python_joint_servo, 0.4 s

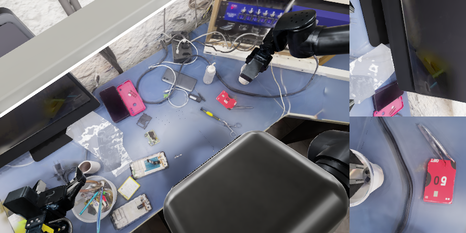R joints -117 -83 157 -104 6 2 50, 311 -475 75, -2 -1 -100, 95 31 -2, 15. L joints 24 15 27 -153 6 74 -37, 360 318 222, 79 -24 -57, -28 -96 2, 107. Camera 162 33 853, 22 -15 -96, -58 -82 0
right.servo_j([-2.044, -1.455, 2.732, -1.809, 0.097, 0.036, 0.878])
right.gripper.move(0.015)
left.servo_j([0.418, 0.268, 0.473, -2.669, 0.113, 1.289, -0.653])
left.gripper.move(0.107)

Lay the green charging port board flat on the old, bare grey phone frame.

right.servo_j([-2.195, -1.621, 2.657, -2.007, 0.172, 0.145, 1.132])
right.gripper.move(0.029)
